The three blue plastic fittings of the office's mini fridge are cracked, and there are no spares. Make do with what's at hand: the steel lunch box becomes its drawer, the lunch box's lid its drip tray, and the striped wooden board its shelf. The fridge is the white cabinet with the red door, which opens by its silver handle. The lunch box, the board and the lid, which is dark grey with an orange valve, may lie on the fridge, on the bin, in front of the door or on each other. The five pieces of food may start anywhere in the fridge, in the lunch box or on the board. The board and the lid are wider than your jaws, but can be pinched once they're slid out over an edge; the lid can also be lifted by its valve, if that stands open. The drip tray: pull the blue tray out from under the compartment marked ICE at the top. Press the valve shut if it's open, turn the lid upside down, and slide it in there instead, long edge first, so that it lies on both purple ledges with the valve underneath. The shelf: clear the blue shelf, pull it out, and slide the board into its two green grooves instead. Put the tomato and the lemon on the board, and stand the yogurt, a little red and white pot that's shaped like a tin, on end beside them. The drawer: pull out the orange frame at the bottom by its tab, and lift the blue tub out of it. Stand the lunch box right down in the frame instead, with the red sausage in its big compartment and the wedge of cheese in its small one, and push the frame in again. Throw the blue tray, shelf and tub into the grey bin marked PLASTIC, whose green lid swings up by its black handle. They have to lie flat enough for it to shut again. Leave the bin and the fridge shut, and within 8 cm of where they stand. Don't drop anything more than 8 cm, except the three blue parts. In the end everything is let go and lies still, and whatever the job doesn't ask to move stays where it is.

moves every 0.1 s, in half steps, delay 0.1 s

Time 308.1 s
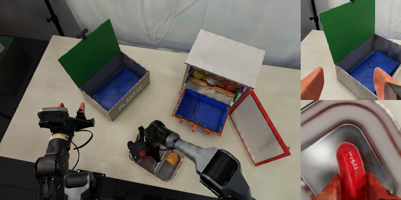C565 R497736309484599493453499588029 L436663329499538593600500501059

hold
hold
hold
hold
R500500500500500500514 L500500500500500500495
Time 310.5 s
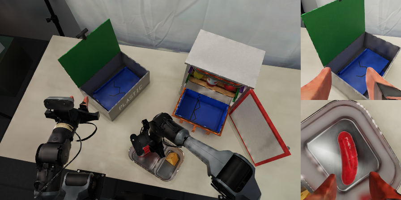C565 R502717312481598496460496591041 L444662337509546589600496492041

R546440543511532506500 L564514556479514495500
R549446539511532506500 L567516552479512497500
R553450538511532508500 L571520547480512499500
R553450536511532508500 L572522543482512499500
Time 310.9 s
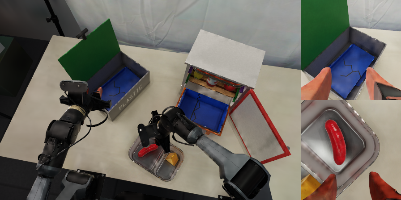C565 R509709317477597504475490596041 L456664347518555582598492484041

R553450536512534510500 L571524539482510501500
R553450536512534510500 L575528536484510503500
R552452534512534510500 L575528534484510503500
R554452532514534510500 L576528528487508504500
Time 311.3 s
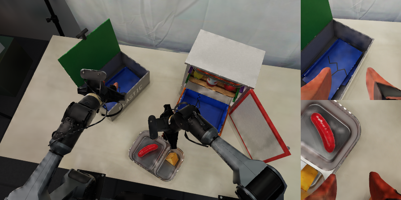C565 R517701322473595513493484599041 L468668353523563574597491478041

R554452530514534510500 L577532524487508504500
R556452529514532510500 L577534522487508504500
R555452527514532510500 L576534518489508506500
R557452523514532510500 L577536514489508506500
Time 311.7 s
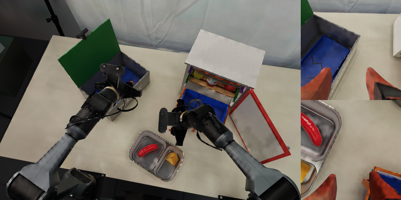C565 R525695325471593524511478597041 L482673357526568568596490473041

R558454521512534510500 L577536510489506506500
R558454519512534510500 L576538506491506506500
R560454519514534510500 L577540501491506508500
R559454517514532512500 L575540500493506507500
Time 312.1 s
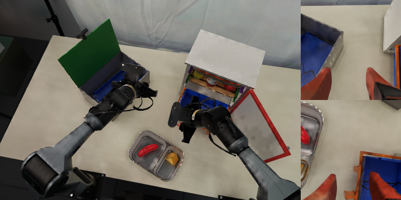C565 R533688327471589534529475592041 L495680359527573563595491469041

R559456515514532512500 L574542496493506507500
R559456511514532512500 L574542494493506507500
R558456509514532512500 L574544492493506507500
R560456506514532512500 L571544488495506507500
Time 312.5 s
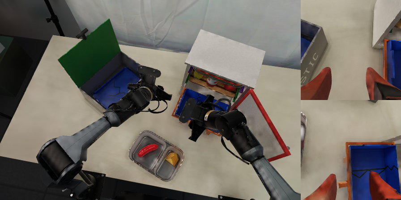C565 R542682328472585544546472584041 L509687358528576559593493465041

R560458506516532512500 L570546482495506509500
R560458504516532512500 L570544480495506509500
R559458502516532512500 L567546479497506509500
R559460498516532514500 L565546477497506509500
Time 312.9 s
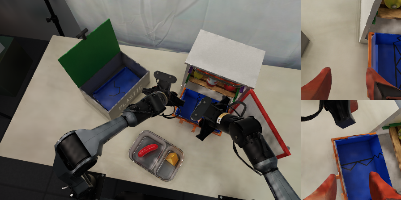C565 R550676328474580554561470573041 L521694355528579555592495461041

R558460496516532514500 L565548475497506509500
R560460494516532514500 L558556493499504506500
R562460494516532514500 L548564508
R558462493516530512500 L540564520501502504500
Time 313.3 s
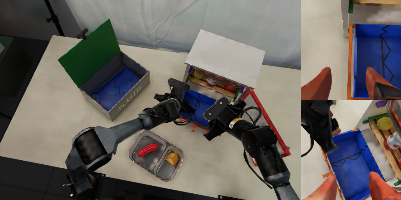C565 R559671326478574564574470560041 L531704352527581553591497458041

R557462489518532513500 L534564533
R561460486519534515500 L529564542
R555464487518530513500 L521552541
R558462482521532515500 L509530529
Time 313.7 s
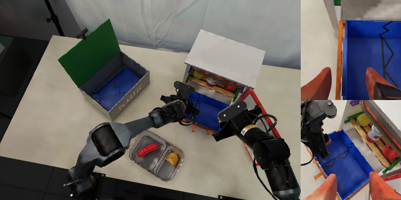C565 R567666323484567573585472544041 L537716357526581552590498457041

R565460475523536516500 L503508518
R572456468525540518500 L502496510
R571456466528540520500 L501494506
R569458462528540520500 L499496506
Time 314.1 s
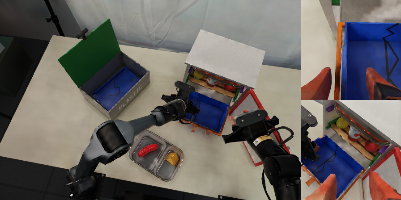C565 R577661318494557582595477523041 L537717359527581552590498457041

R566460459530540519500 L497498507
R544470470520528513500 L499498504
R540474473520524511500
R538474471520524511500
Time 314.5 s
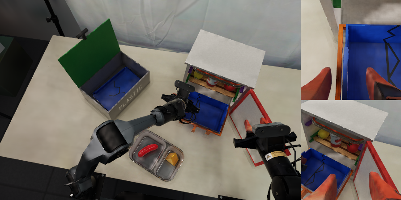C565 R585656311504546589599485504041 L537717359527581553590498457041

R538476471520524511500
R525480480516516510500
R523482482515514506500
R521484482513512504500
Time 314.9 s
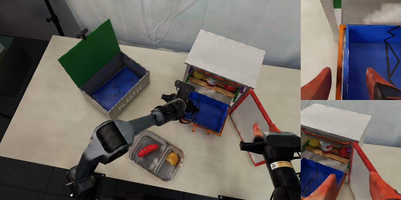C565 R589655307511539591599490493041 L537717359527581553590498457041

R517484483513512506500
R516484485513512504500
R514484486513510504500
R516484485513512504500
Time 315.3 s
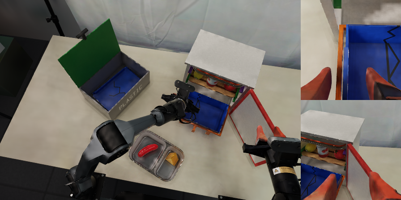C565 R591654305514535593599494487041 L537717359527581553590498457041

R516484485513512504500
R514488490509510503500
R511488494506506501500
R508490497504504497500
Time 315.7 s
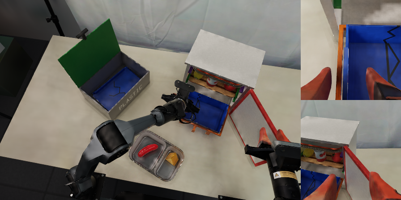C565 R592653303517532593599497483041 L537717359527581553590498457041

R508490499
R506490499
R506490497
R506490497
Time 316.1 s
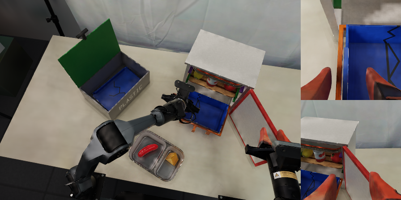C565 R593653303518532593598496482041 L537717359527581553590498457041

R504492499
R502494500
R500496500
hold
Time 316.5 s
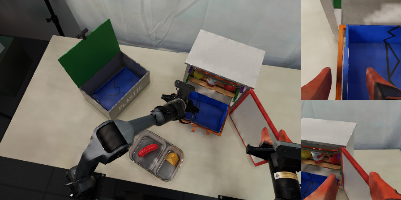C565 R593652303519531593598496482041 L537717359527581553590498457041

hold
L500500500500500500460
L500500500500500500460
L500500500500500500474
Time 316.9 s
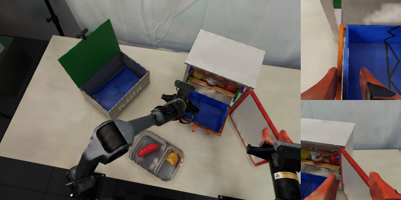C565 R594652303519531593598496481041 L537717359527581553590498457007

L500500500500500500493
hold
hold
hold
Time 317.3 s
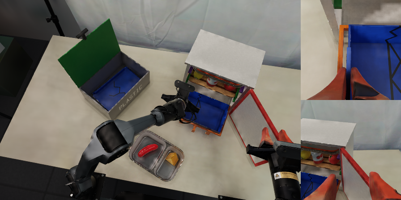C565 R593652303519530593598496481041 L537717359527581553590498457005

L498454498
L493406497
L492370479506508501496
L495348460512518496496
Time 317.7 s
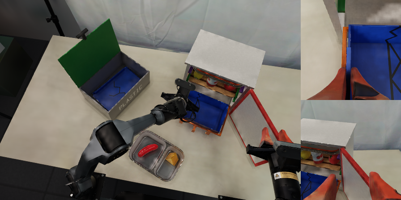C565 R593652303519530593598496481041 L535709359524582553590502457005

L495352444518530497496
L495364430521542503496
L489378421523544504496
L482388418523544504496
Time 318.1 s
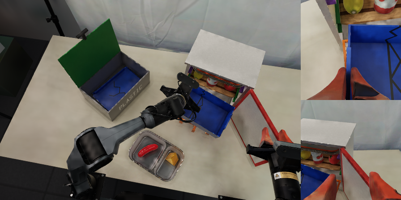C565 R593652303519530593598496481041 L534687350533576556580509441005

L475394419525542504496
L471396420525542506496
L465400421527542506496
L459404422529542505496
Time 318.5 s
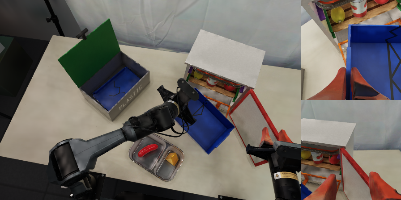C565 R593652303519530593598496481041 L530671338543570556563521425005

L445410424529538505496
L435414428531536505496
L425444464519514503496
L419474499508492501496
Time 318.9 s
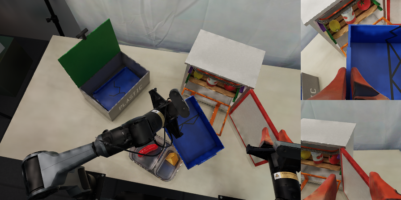C565 R593652303519530593598496481041 L520658327552564557547534419005

L437492514500484498496
L447510533493472495496
L455516544487464492496
L456524554484456488496
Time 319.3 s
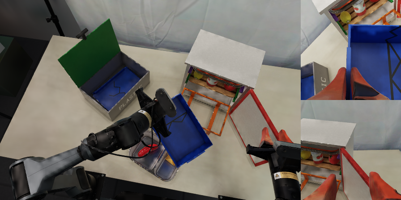C565 R593652303519530593598496481041 L511660331544566561557532425005

L456530556484452490496
L456532556484452488496
L454532554484452488496
L452530553486452488496
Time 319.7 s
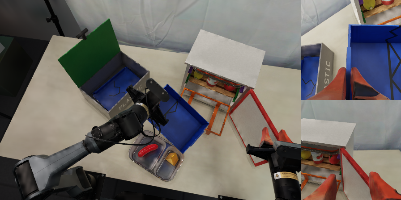C565 R593652303519530593598496481041 L503666340530570565576523440005

L450530551488452488496
L447530549488450488496
L445528550490450489496
L443528546490450489496
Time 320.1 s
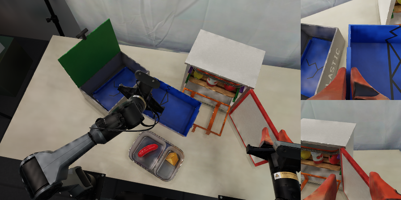C565 R593652303519530593598496481041 L495672348515574565591516461005

L442526544492450489496
L442522542494450487496
L442522540496450487496
L439520538498450488496
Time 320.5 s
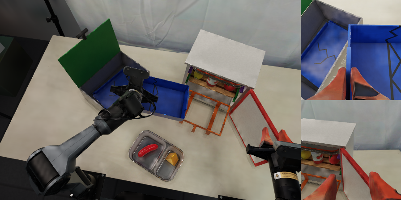C565 R593652303519530593598496481041 L485679354500578563599510487005

L437520537498450488496
L435520535498450490496
L432522531498448490496
L432520529500448490496
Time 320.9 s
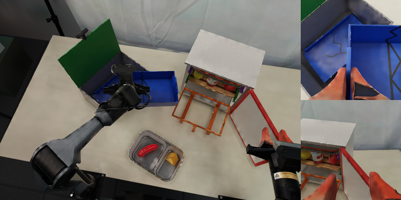C565 R593652303519530593598496481041 L475684359487580558599506514005

L432520527503448491496
L431518524503448491496
L429518522503448493496
L428518520505448493496
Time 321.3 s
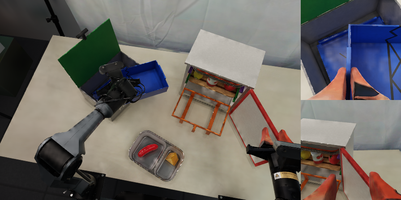C565 R593652303519530593598496481041 L464689362473581552591503542005

L426518518505448493496
L425522514507448495496
L425528512506448497496
L438546508506458497496
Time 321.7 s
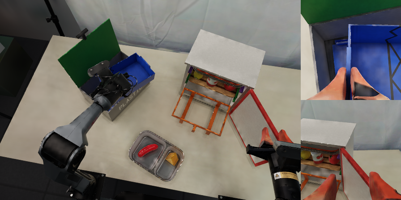C565 R593652303519530593598496481041 L452694365462582544576500565005

L450564504504468499496
L462572502504476499496
L478550504504486499496
L488540504506492499496
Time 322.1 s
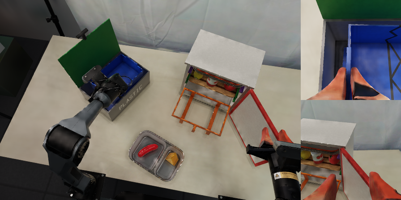C565 R593652303519530593598496481041 L445705364456582537564500576005

L495534505506496499496
L497536505
L496534503
L496526503
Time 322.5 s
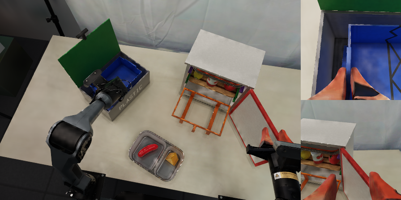C565 R593652303519530593598496481041 L445711365456581538563499577005

L496520503
L496516503
L496516503
L496516501
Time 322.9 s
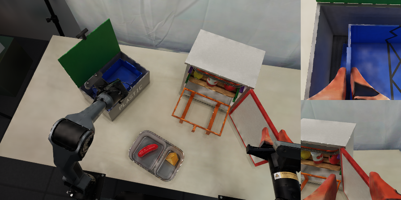C565 R593652303519530593598496481041 L445715365456581538563498577005

L496516501
L496510501
L496506499
L497506496
